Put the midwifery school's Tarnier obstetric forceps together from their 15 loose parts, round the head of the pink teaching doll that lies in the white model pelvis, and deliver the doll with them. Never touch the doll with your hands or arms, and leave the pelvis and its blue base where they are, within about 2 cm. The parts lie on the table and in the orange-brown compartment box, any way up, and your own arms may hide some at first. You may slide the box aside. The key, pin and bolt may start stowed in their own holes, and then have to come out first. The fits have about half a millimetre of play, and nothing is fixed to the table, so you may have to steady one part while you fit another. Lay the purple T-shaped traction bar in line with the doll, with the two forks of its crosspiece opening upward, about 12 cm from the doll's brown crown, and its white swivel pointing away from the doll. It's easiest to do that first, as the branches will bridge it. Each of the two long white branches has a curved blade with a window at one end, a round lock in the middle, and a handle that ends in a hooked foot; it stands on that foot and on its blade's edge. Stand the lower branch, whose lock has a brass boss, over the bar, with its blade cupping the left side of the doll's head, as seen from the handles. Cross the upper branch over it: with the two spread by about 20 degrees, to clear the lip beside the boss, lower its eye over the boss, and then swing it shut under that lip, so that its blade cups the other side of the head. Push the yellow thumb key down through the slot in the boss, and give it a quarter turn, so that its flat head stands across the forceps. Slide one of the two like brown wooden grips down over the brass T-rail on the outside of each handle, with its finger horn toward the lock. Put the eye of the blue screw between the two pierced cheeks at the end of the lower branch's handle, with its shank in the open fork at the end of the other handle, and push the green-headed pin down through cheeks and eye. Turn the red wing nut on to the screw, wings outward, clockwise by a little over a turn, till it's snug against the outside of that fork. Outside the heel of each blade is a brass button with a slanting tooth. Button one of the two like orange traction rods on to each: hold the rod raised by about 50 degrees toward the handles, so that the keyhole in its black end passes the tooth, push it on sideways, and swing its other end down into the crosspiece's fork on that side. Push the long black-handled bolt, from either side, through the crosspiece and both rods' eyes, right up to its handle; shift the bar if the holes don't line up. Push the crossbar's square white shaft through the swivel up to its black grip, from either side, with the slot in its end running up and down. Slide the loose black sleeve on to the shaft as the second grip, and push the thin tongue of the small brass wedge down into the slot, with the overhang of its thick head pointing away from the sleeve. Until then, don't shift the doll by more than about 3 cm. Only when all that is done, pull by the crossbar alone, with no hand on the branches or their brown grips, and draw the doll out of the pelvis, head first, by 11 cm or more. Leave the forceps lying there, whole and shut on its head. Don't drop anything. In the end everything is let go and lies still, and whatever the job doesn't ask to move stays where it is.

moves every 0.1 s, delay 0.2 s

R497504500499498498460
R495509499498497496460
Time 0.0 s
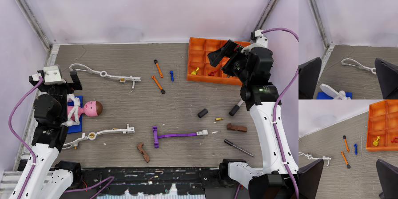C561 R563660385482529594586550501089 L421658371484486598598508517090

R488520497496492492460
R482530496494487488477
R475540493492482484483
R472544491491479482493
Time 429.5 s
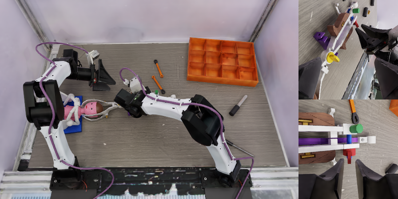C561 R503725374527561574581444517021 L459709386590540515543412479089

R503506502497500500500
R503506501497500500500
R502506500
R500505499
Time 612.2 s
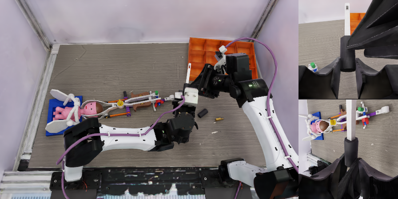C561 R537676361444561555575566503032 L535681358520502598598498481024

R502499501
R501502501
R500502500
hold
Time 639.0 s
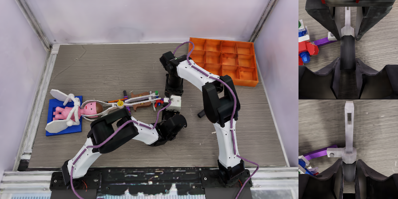C561 R525736384502599516599501487027 L526736373514527595599500486024

R500500505 L499498499
R499498503 L499498499
R499496501 L499498500
R500491498
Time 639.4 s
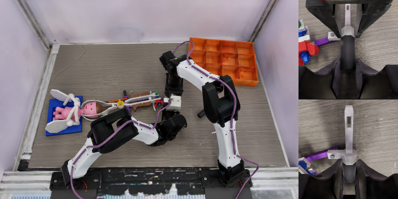C561 R525735385502598518599500487027 L526736373513526596599501486024

R502486494499501500500
R514478489499507500500
R525470484499514500500
R536466480500520500500
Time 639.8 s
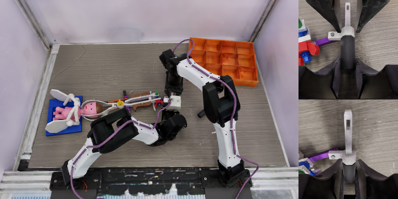C561 R525734386503598520599500486027 L525736373513526596599501487024

R545467477500524500500
R536479481499518499500
R534490479498519499500
R533497476498519499500
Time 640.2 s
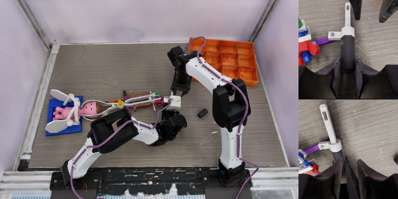C561 R534724384506597522595501470027 L525736373513526596599501487024

R540503470498523499500
R543501473500526499500
R539503477503525500500
R532507479503522500500
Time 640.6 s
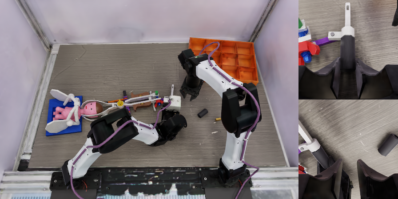C561 R547724376513597518586498449027 L525736373513526596599501487024

R525510480502519500500
R515507488502513500500
R513506490502511501500
R511506490502509501500
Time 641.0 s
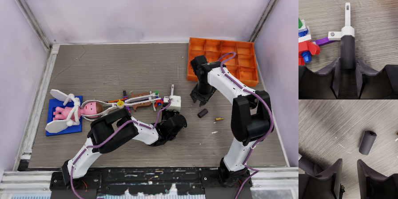C561 R556726371518597518575498433027 L525736373513526596599501487024

R513507487501509500500
R512506488501508500500
R510505489500507500500
R510505489500506500500
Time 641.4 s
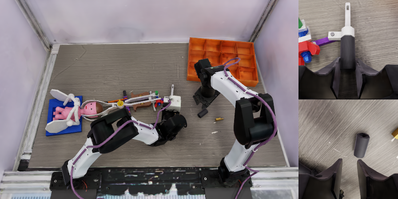C561 R558727370519596518570500428027 L525736373513526596599501487024

R510505489500506500500
R510505488500506500500
R508504489500505500500
R506503491499504501500
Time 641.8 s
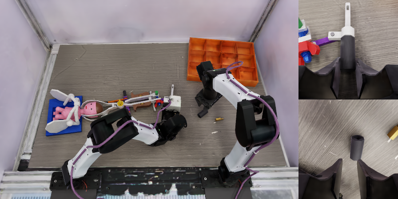C561 R561729368521596519566501424027 L525736373513526596599501487024

R504502492
R503502493
R503502492
R502502492
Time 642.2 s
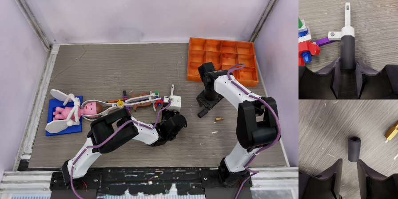C561 R562729368521596519564501423027 L525736373513526596599501487024

R502502492
R500501495
R499501496
R499501498
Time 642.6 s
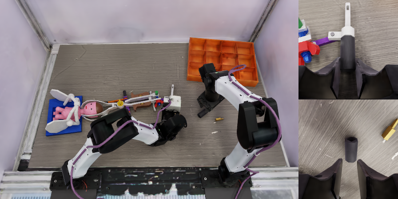C561 R563729366521596518563501422027 L525736373513526596599501487024

R499501498
R499500498
hold
hold
hold
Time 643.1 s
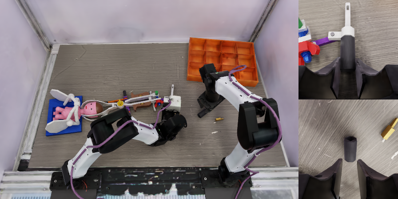C561 R563729366521596518563501422027 L525736373513526596599501487024

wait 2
R499502501494500495507
R499504503488500490507
R498505506483500485506
R498508508480500482500
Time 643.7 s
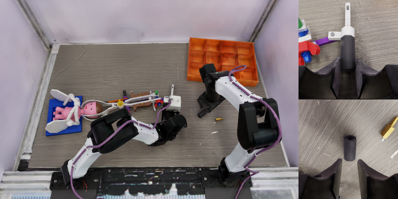C561 R563729365522597513562497422032 L525736373513526596599501487024

R499508502478499480500
R502506498477500479500
R505505496477500479500
R507504494478499479500
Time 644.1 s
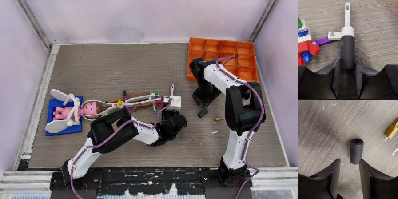C561 R560732370534594496560475424033 L525736373513526596599501487024

R510505491483499484500
R511505488489498488500
R511505488493498492500
R510506491496498493500
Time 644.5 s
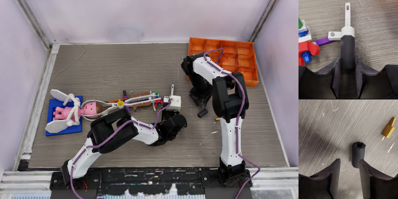C561 R561735371545587482555457429033 L525736373513526596599501487024

R509506493496498494500
R509507495497498495500
R508508497498498495500
R508509497498498496500
